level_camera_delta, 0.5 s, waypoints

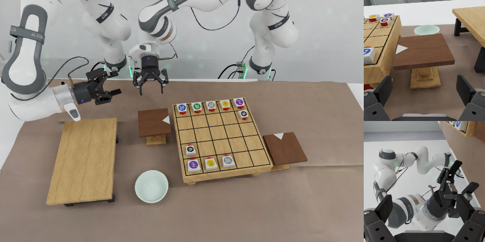R -221 623 628, 88 7 47, -8 100 -1, 88. L -115 736 674, 9 38 -92, -100 7 -7, 87. Camera 873, 1 81 59, 100 -2 0

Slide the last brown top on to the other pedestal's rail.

R500500500500500500500 L502469508498499499501
